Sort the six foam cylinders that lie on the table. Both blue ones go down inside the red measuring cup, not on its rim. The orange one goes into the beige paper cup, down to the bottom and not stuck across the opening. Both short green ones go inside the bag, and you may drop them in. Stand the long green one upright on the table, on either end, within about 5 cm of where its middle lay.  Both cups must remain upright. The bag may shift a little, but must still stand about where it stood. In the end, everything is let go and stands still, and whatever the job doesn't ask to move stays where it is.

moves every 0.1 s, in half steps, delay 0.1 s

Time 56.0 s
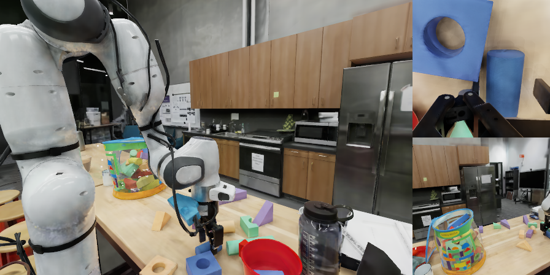C509 R497613389500600500450500586067e434459354

R514510504
R514508504
R514506504
R514508504
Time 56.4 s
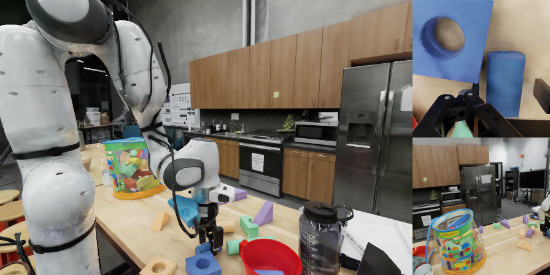C509 R498613390500600500450500586067e435460355

R512508503
R508508501
R504506500
hold
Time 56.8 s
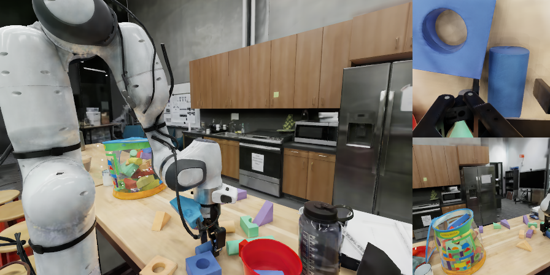C509 R499614390500600500449499586067e436460356

hold
hold
R497496501
R497496501
R497496501
R498496499
R498496499
R498496499
R498496499
R498496499
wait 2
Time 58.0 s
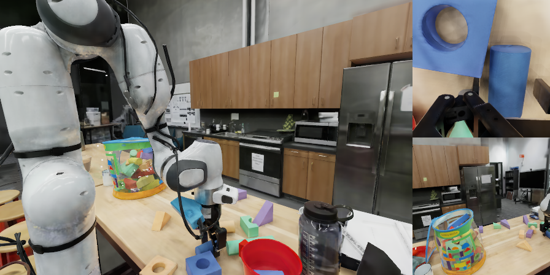C509 R500614390500600500448500586067e437460356

hold
R496500498
R495500498
R495500498
R496500498
hold
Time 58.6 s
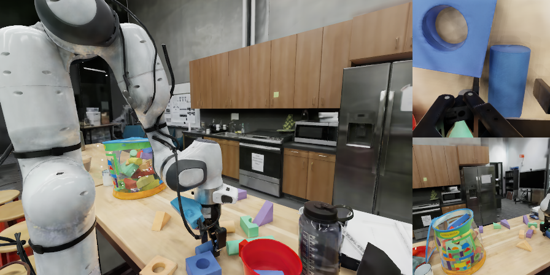C509 R499614390500600501448499586067e436460356

hold
hold
R500500500499500502460
R500500500499500502460
R500500500499500502460
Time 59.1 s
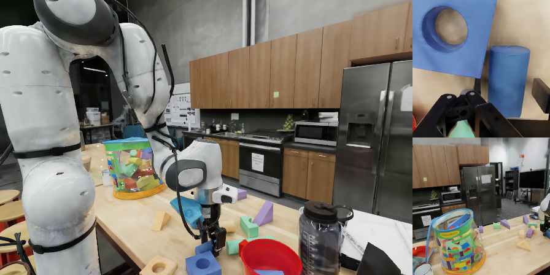C509 R499614390500600501448499586053e436460356

R500500500499500502460
R500500500500500500460
R502500501500500500461
R502500501500500500461
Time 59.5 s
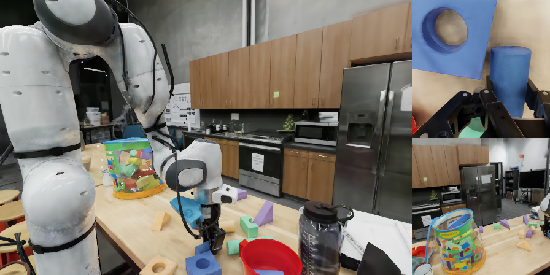C509 R499614390499600500448499586039e436460356

R502500501500500500462
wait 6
R499482506
R496464514
R499440528500506500490
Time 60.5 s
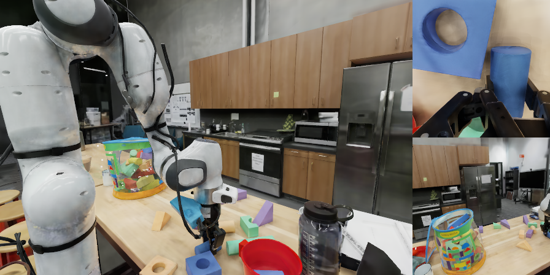C509 R499613390499600500448499586039e435460355

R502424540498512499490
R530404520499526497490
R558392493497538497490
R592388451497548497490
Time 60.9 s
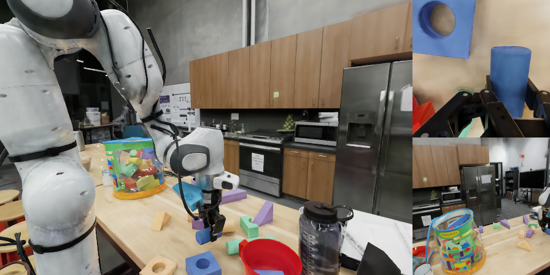C509 R502601394498600501457498590039e428459349

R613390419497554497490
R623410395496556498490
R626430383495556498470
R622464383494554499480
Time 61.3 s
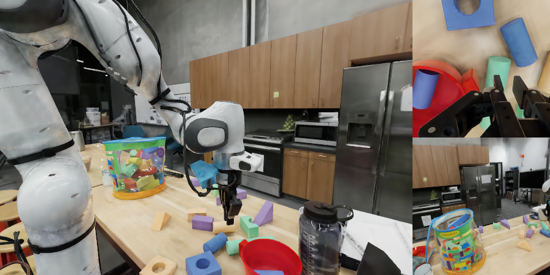C509 R518584382499600504483496599015e424458345

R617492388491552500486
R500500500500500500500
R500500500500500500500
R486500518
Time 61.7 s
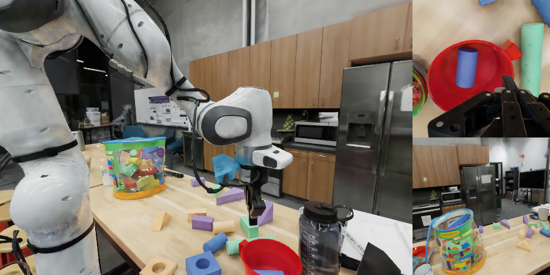C509 R527581373500600504496496600000e426458344

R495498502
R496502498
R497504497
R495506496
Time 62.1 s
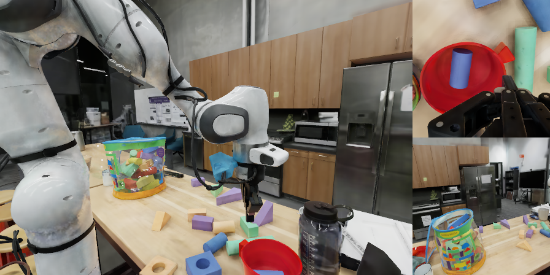C509 R527580374501600505496495600000e425458344

R495508496
R475518513498494499540
R452528529498488499540
R419536558496456498540
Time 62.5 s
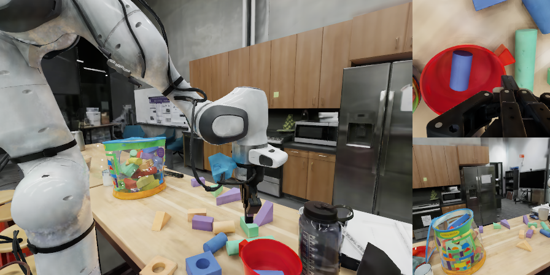C509 R524581374499600504495496600012e424458344

R396540581495428496540
R392542586496410494540
R398542577495404491535
R423550556498416490526
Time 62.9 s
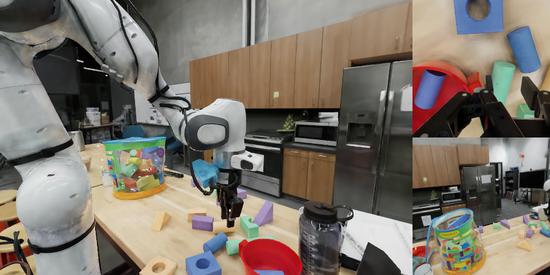C509 R508588386496600501460497592049e421458343

R445556541498430490517
R470552524499452493508
R489544515499468493500
R502530510501480494500
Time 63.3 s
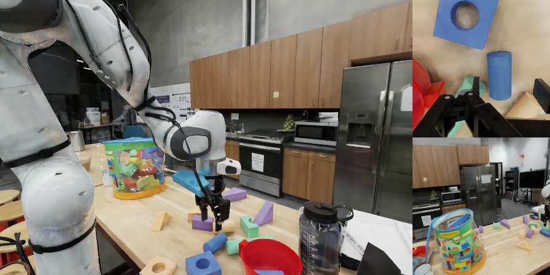C509 R500595391498600500438498578066e420458343

R510520507501486494500
R512512508500490496500
R512508508500492496500
R512506508500492496500
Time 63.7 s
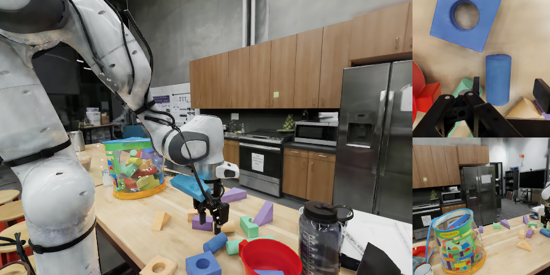C509 R499596391498600500436499577066e422458344

R512506508500492496500
R510506507500494496500
R507506503
R504504502
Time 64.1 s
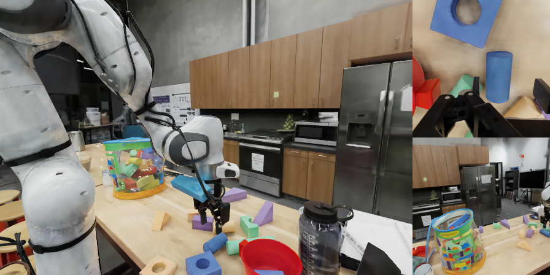C509 R501597392500600500433500575066e422458344

hold
hold
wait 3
R503532499
R503564499499498502500
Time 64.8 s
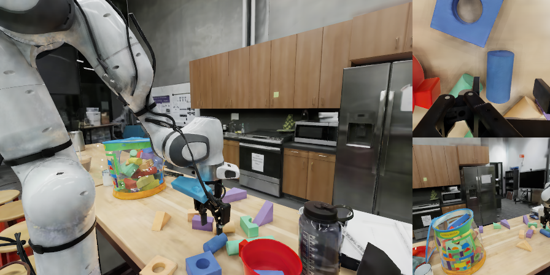C509 R501598392501600500433500574066e425458346

R501586498
R496598498
R496582500
R497562501
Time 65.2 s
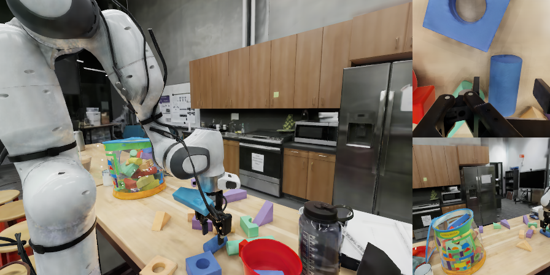C509 R501609391501600500432501573066e432459352

R499536502
R501516503
R502504505
R502500505
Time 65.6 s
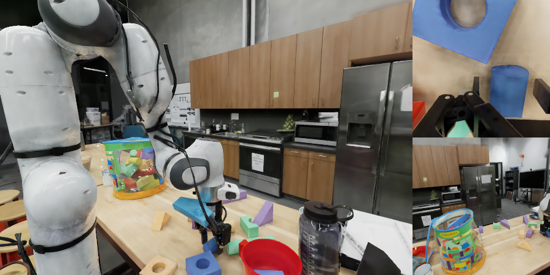C509 R501614391500600499432501573066e437460357

R502500505
R500500504
hold
hold
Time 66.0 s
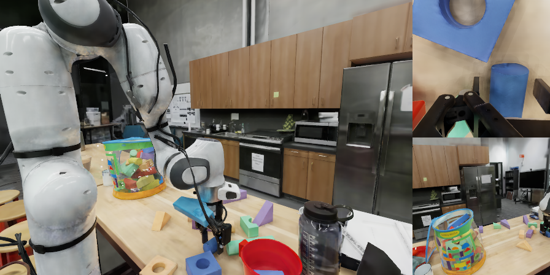C509 R501613391500600500432500574066e437460357

hold
hold
hold
R500502500499500502460
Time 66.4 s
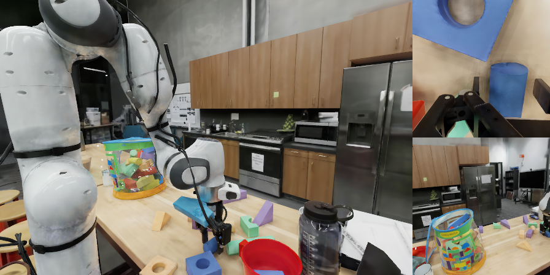C509 R501613391500600500432500574066e437460357

R500500500500500500460
R500500500500500500460
R500500500500500500460
R500500500500500500460
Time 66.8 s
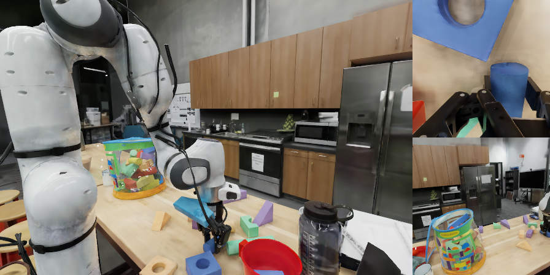C509 R501613392500600500432500574039e438460357

R498500499500500500462
R498500499500500500463
R498500499500500500463
R498500499500500500463
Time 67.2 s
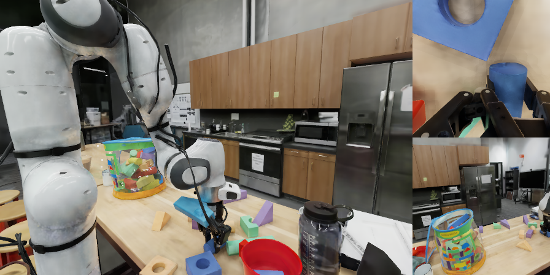C509 R501613392500600500432500574037e437460356

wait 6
R493478506500504500490
R489458510500506500490
R491424509500524500490
R498396505498542499490
R537372471499560497490
R573360434499572497490
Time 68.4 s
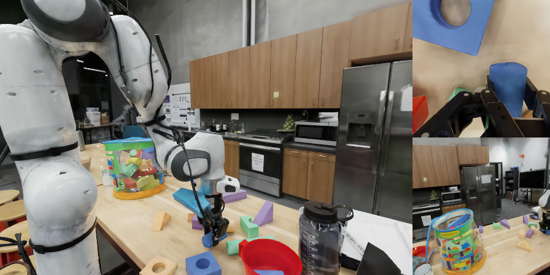C509 R501604393498600500444499583037e431459351

R604370398497576497490
R620384378496578498490
R622420373496574498490
R621450376494572499490
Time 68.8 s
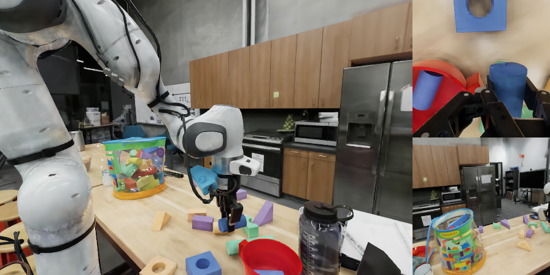C509 R517587379500600503477497597037e424458344

R602490394493562501490
R586524414492552503490
R560542443493536506490
R543548467494524504490
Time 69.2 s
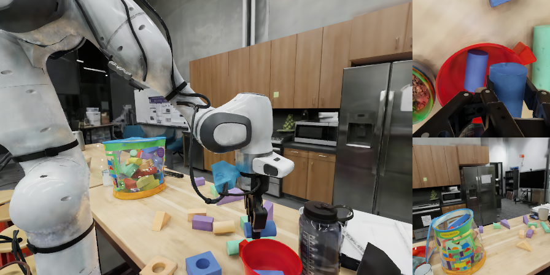C509 R529586365500600502503498600037e429459345

R531536485495516502490
R523520493496512498490
R518506495496510498490
R517498497499508497490
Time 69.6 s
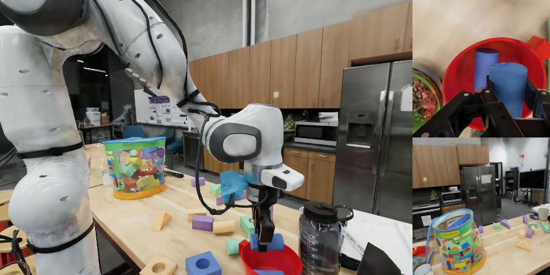C509 R531591363498600500506500600037e435459348

R515496496499508497490
R512498497499508497490
R511500496499506497490
R507502494
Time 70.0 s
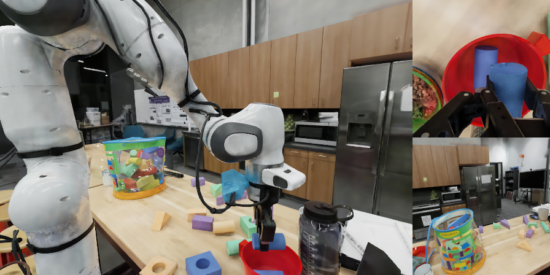C509 R532590363499600500509500600037e435460348

R504502495
R502502496
hold
hold
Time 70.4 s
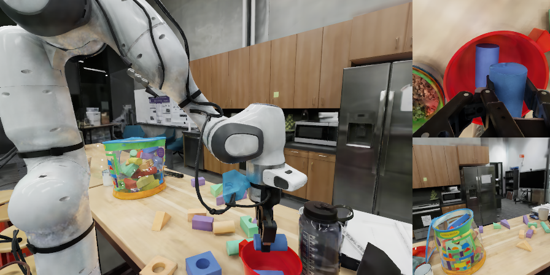C509 R533590363500600500510500600037e437460349

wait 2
R500524500
R502548501
R500566500
R495576502
R492568503
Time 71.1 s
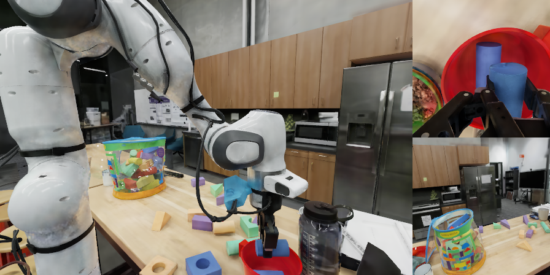C509 R534597362500600499511501599037e441461351

R492556503
R492540503
R492530503
R492516503504496502490
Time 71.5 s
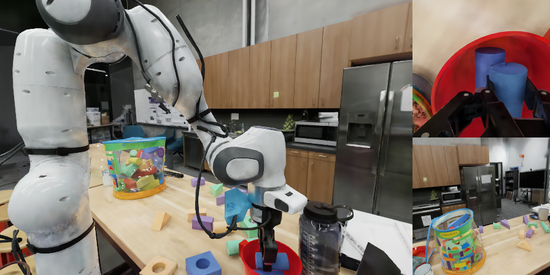C509 R534604362500600498512502599037e446462354

R492508503504496502490
R491506500504494502514
R491506500504494502513
R491506500504494502513
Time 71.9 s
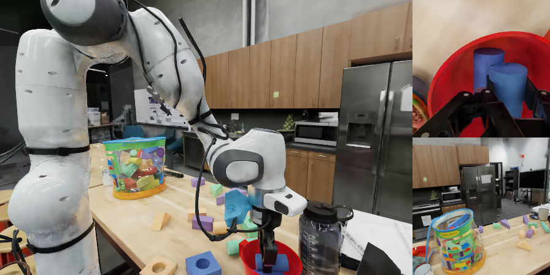C509 R534605363500600499511501599043e447463355

R492504499502496501507
R494480499
R496456500
R496426500
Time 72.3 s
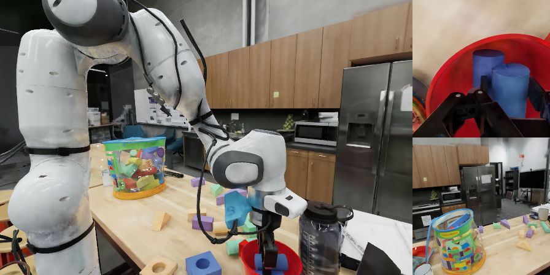C509 R534605363499600500510500600050e446462354

R493398501
R493384532500496520500
R495380561502494536500
R502414610501490553516
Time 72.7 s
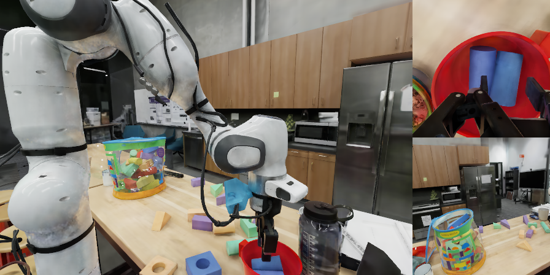C509 R533592366493600501507499600050e443461353

R509454653501486562516
R507504672497482562513
R507544672493482560500
R504568659491484555500
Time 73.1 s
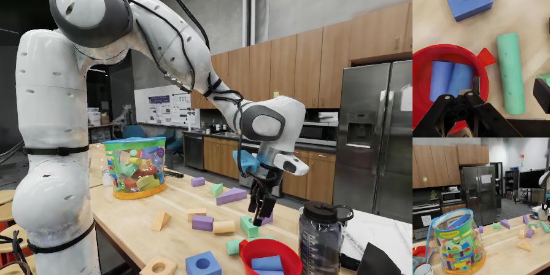C509 R530586389465594503499497600066e451466361

R498572648491486551500
R498562624490490542500
R498548604492494534500
R500532574491496525500
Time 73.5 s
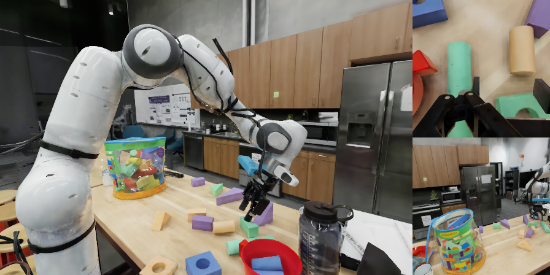C509 R527597410445584498492497600066e467478374

R500518550490500517500
R503504528491502511500
R504494515490504507500
R503488508490504502500
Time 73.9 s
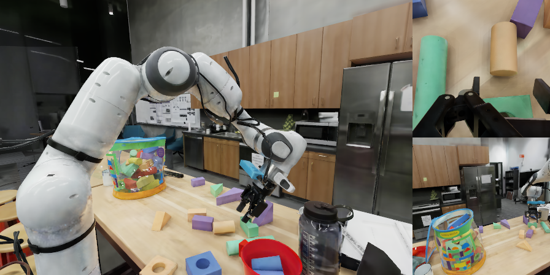C509 R527602416440580497490496599066e473484378

R500486504490506502500
R498486504490506502500
R497488503490506502500
R498490504492504503500
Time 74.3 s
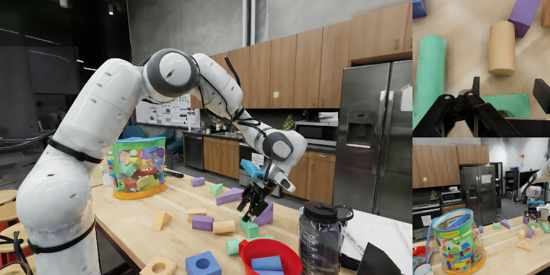C509 R528600416440580497491498600066e473485379

R499494502493502501500
hold
R502504496
R502504495
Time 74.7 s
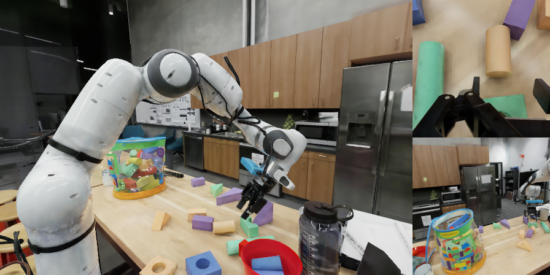C509 R527599417439579496493500600066e474485379

R501504492
R503500493
R502498495
R502498496
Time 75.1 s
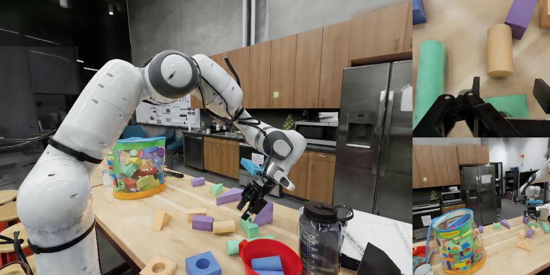C509 R527600416439579495492501600066e474486379

hold
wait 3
R485518500
R470536500
R455556498
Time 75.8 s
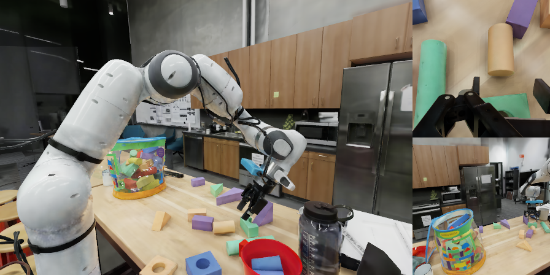C509 R527601416439579494492501600066e474486380

R449570497
R451568498
R456560500
R466542502506502496500
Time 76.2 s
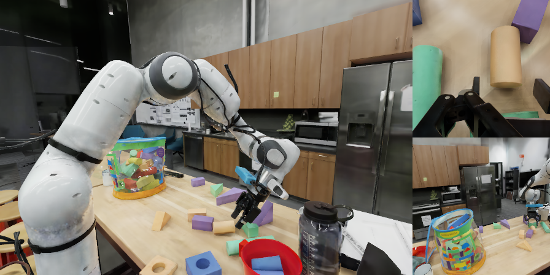C509 R520610415438578492491504600066e473486381

R476530505508502497500
R484518506508502497500
R490510509508502497500
R491508509510502498500
